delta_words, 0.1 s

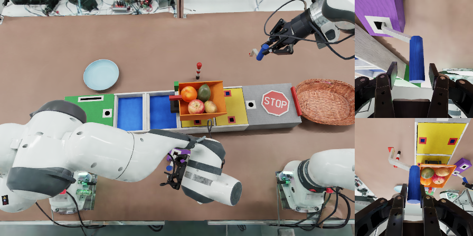R 311 647 505, -56 83 2, 5 6 -100, 22. L -55 906 110, -60 73 32, -34 12 -93, 50. Camera 1036, -2 94 34, 100 2 0

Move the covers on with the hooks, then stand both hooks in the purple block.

R right 0 close 22 L left 2 up 3 open 1
